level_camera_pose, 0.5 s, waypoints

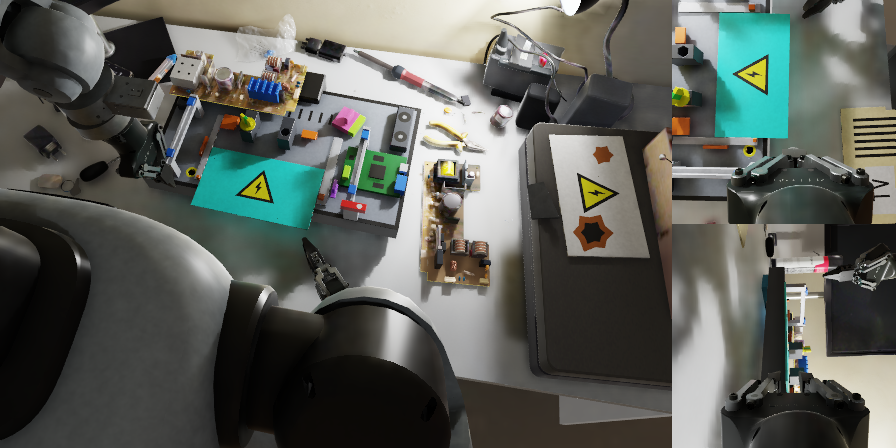R -50 803 306, -49 3 87, 2 -100 5, 21. L -263 722 382, 15 99 -2, -21 1 -98, 0. Camera 865, 0 92 40, 100 0 0
R487701326451503587502400505021 L434680345515599498479501402000

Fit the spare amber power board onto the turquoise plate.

R503683328463518591526408529022 L461691337515599497478501402000
